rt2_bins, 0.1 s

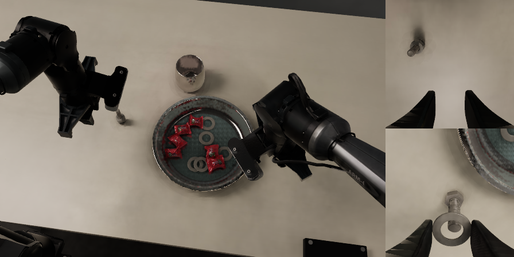R 256 -159 108, 13 -20 -97, 83 56 -1, 35. L 274 228 132, -1 0 -100, -100 4 1, 27. Camera -13 -19 741, 42 6 -91, 13 -99 0

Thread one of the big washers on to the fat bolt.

0 129 127 127 128 128 128 181 128 128 128 128 128 128 187
